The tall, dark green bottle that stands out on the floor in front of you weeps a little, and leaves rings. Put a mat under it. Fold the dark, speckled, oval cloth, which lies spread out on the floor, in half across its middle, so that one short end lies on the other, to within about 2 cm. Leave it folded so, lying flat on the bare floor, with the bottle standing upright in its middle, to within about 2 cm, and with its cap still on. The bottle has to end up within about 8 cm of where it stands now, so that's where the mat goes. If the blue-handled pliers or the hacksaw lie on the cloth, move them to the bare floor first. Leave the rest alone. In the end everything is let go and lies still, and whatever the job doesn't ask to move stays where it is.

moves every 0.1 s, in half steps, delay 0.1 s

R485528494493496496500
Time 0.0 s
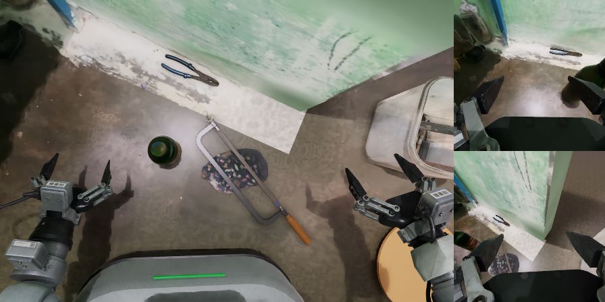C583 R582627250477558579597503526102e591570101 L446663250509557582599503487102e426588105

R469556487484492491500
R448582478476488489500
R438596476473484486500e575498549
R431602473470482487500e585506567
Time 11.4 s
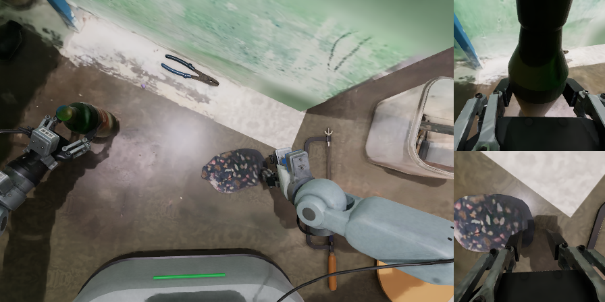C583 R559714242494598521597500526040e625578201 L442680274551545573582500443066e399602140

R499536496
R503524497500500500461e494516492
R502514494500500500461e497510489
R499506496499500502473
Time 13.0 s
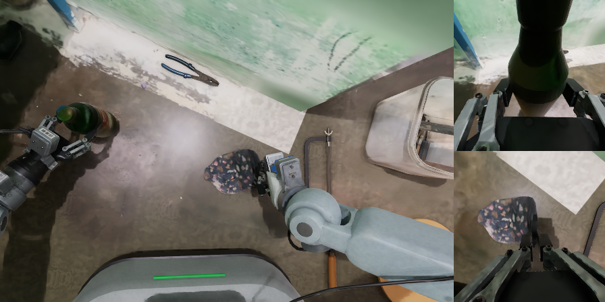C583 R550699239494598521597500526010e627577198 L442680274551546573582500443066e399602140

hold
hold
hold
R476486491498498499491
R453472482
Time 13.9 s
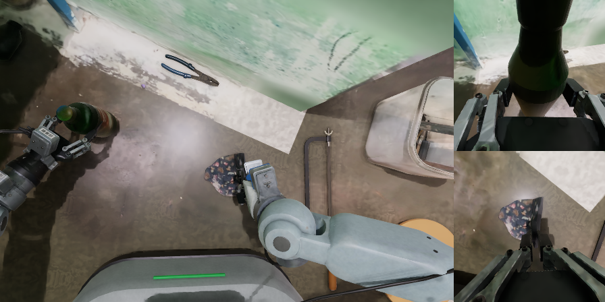C583 R534694234495598520596499527010e620585201 L442680274551545573582500443066e399602140

R405548468e426582497
R419568472e425578486
R446580478
R464582487
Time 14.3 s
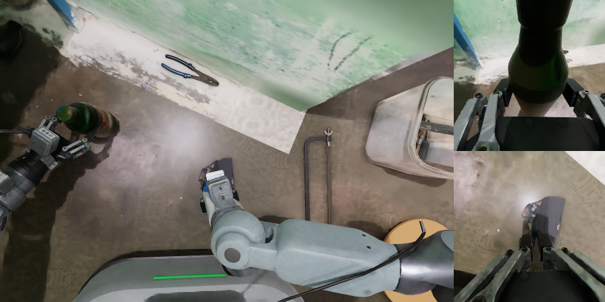C583 R515703228493598520596501528009e605600202 L442680274551545573582500443066e399602140

R484568491
R490550493
R498530499501500498540
R501516498500498500540e495508488
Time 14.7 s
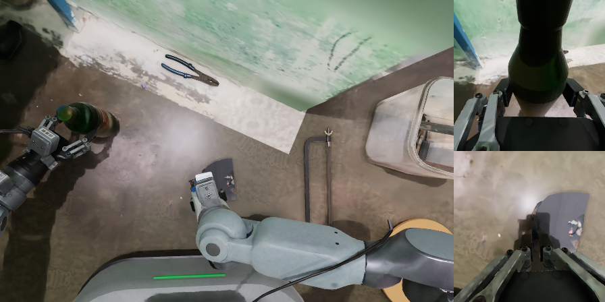C583 R511715227494598519596500528012e598606201 L442680274551545573582500443066e399602140

R501506498500498500534e500504487
R501502498500500500516
R501500502500502500505
hold
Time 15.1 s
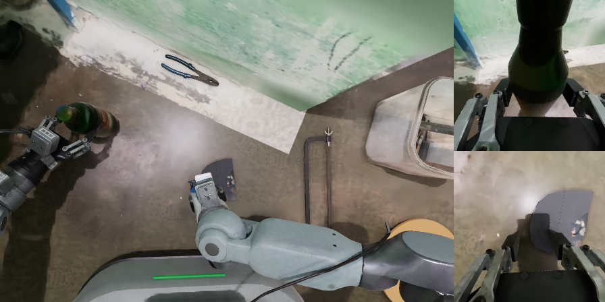C583 R510716226494598519596500528048e598607200 L442680274551545573582500443066e399602140

R501478502
R504456501
R499450504
R496458505
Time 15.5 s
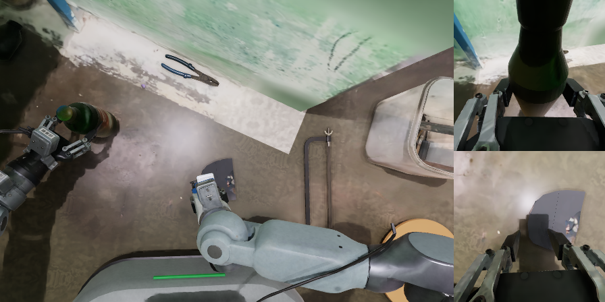C583 R512710226495598519596500528048e600605200 L442680274551545573582500443066e399602140

R497476503
R497490503
hold
hold
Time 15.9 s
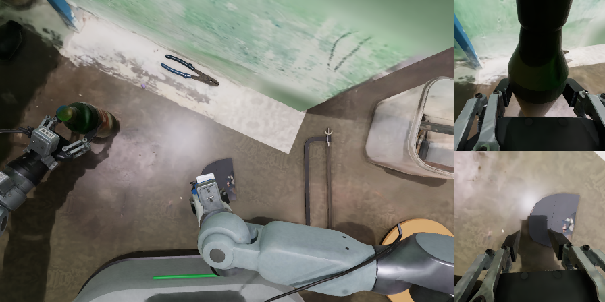C583 R511707226494598519596500528048e601605200 L442680274551545573582500443066e399602140

hold
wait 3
R492520512502510501493
R485538523502520501493
R484548520500520500489
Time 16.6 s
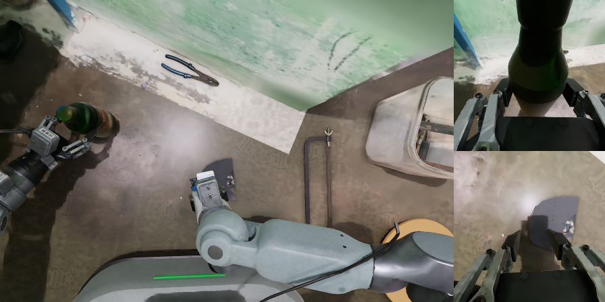C583 R510709229495598520597500523046e599606200 L442680274551545573582500443066e399602140

R489548516501516498492
R496542507501510498495
R499538498
R503524497500500500461
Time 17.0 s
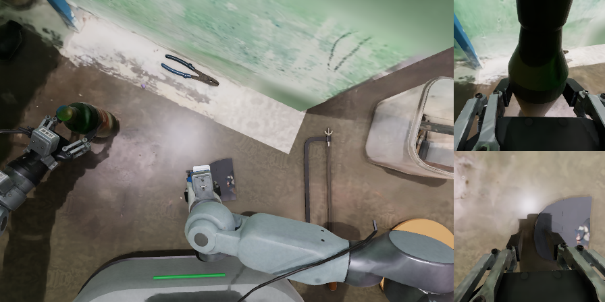C583 R508717232497598521599500514038e593610199 L442680274551545573582500443066e399602140

R501514496498500499461
R499508496498500499473e497506489
R497504495500500500490e498506487
R497504495500500500490
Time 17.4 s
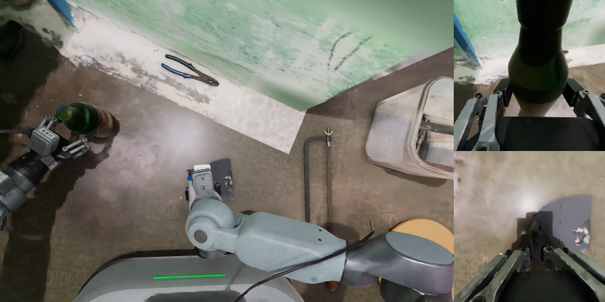C583 R508720232498598521599499513011e592611199 L442680274551545573582500443066e399602140

R497502495499500502490
R487496502
R476488512
R473486515
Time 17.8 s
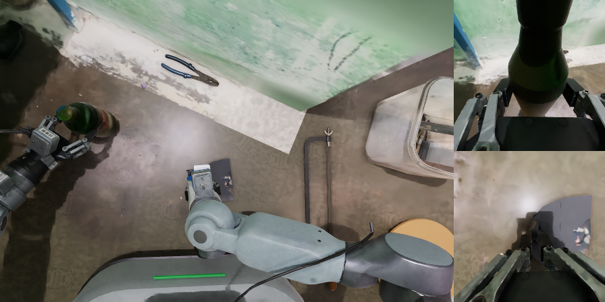C583 R507719232497598521599500513011e591611198 L442680274551545573582500443066e399602140

R480486519
R492494512
R496498507
R501500504
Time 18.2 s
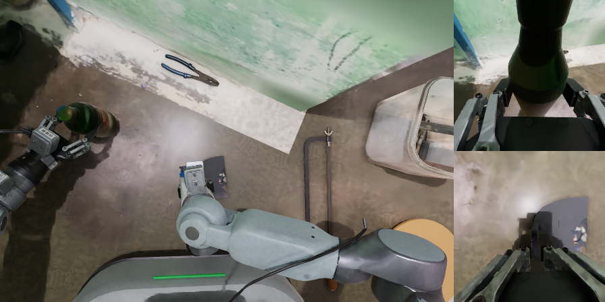C583 R503717234497598521599500513011e589612200 L442680274551545573582500443066e399602140

hold
hold
hold
hold
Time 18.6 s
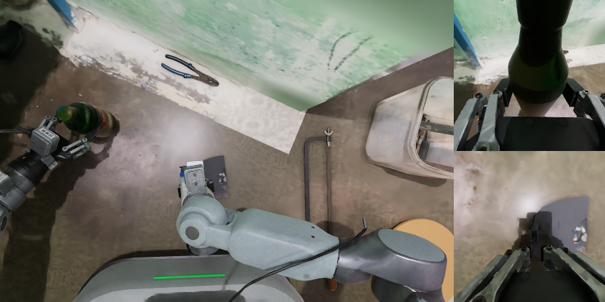C583 R504717234497598521599500513011e588612200 L442680274551545573582500443066e399602140

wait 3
R476498518499504502490
R452498534498510506490
R435496550500516508490
R435500552499518510490
R433498551499518510490
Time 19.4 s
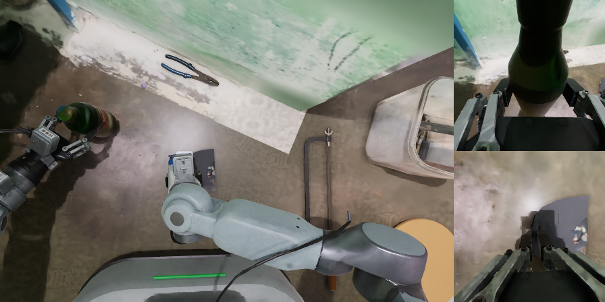C583 R493717241494598521600505506011e581614202 L442680274551545573582500443066e399602140

R437500552500518508490e439516503
R449500539500514506490e449512502
R465504525498510506490
R486508511499504502540
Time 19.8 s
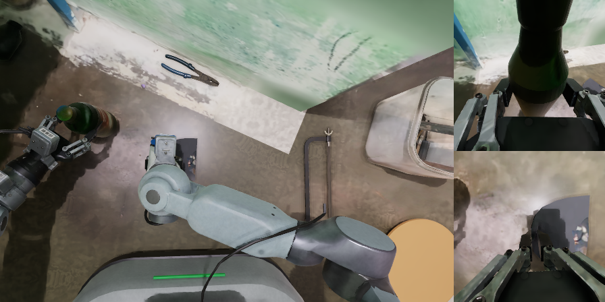C583 R481716251490597522599511495011e570617204 L442680274551545573582500443066e399602140

R496506507500502500540
R501504498500500500533
R499502498499500502515
hold
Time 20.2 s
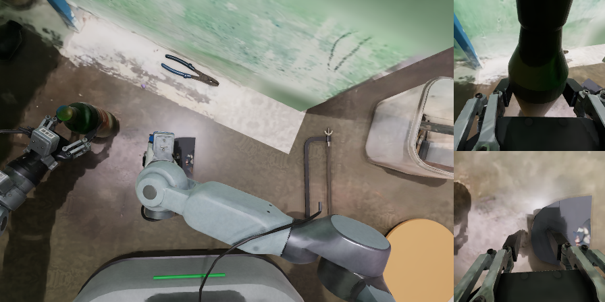C583 R480717252490597522599512494047e568617204 L442680274551545573582500443066e399602140

R501502496
R509474492
R515446490
R535434481504494499508
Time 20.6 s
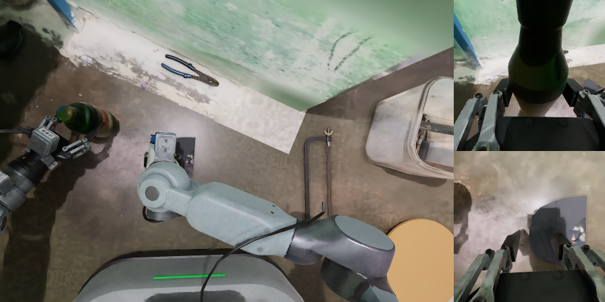C583 R482712251491597521599511493048e573616203 L442680274551545573582500443066e399602140

R550432471508488500508
R574448453511480497516 L530500482500502500490
R583458445515474498513 L560500466500506500490
R589466439515472498520 L602500445498512499490
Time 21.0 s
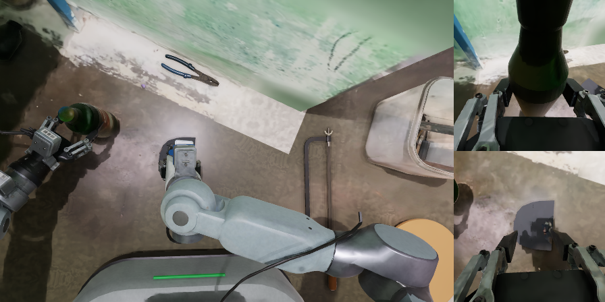C583 R495702247490595528599509504060e588612200 L445680273551545573582501443066e400602139

R589464439516474496514e608450446 L617498435498512499490
R587464438516474496520e602442443 L619494435501512498490
R586466434513474498514 L614496438501512498490
R584468441511476497518 L583498453500508500490
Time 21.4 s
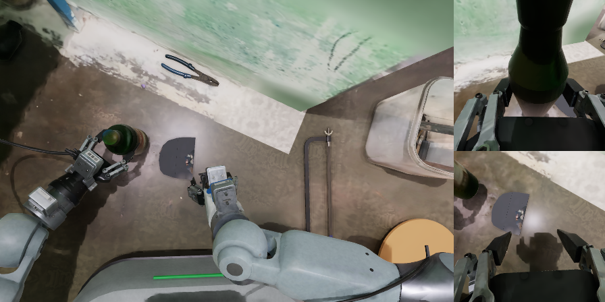C583 R515695237487591538597504524082e610600191 L467680261557546569577500436066e404601133

R574470447511478499512 L560496468498506499490
R552480459508484500512e553444463 L529496486
R537488465502490499507e532462470 L512496493
R516494482 L503500497
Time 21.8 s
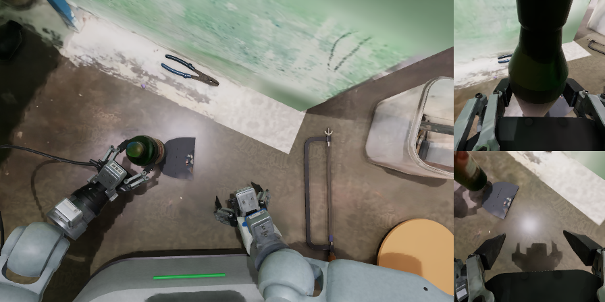C583 R529690228483588543593500537097e624587185 L476680256559546566575500434066e406601131

R504496495 L504500495
R497498497 L503500497
L503500497
L503500497
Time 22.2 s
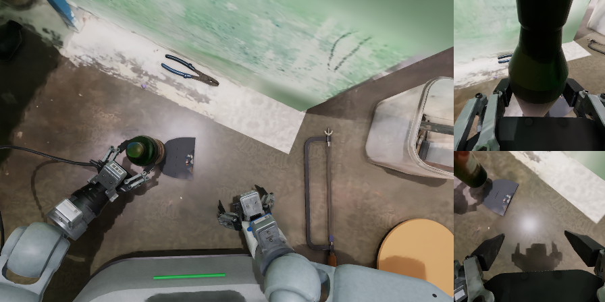C583 R530690227483588543593500538099e625585183 L476680255559546566575500434066e406601131

L503500497
hold
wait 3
L529504494500502500490
L555508489502504499490
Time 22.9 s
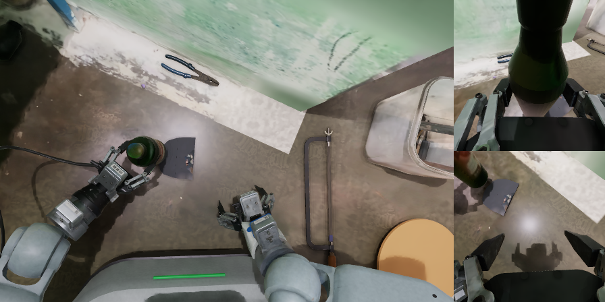C583 R530689227482589543593500538099e625585183 L478681255559547566575501433066e407602131

L575510485501506498490
L573512486501506498490
L551520490
L531526495500504500490
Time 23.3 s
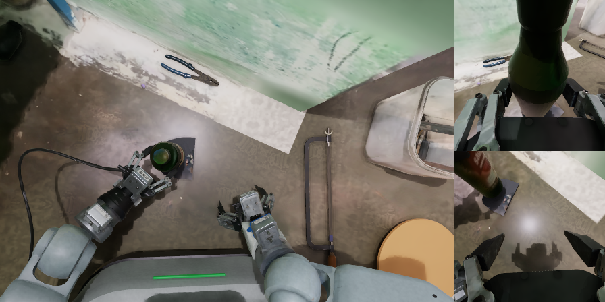C583 R530689227482589543593500538099e625585183 L491682252562545564572500431066e411605131

L511534499
L501532502
L499520502
L499510502
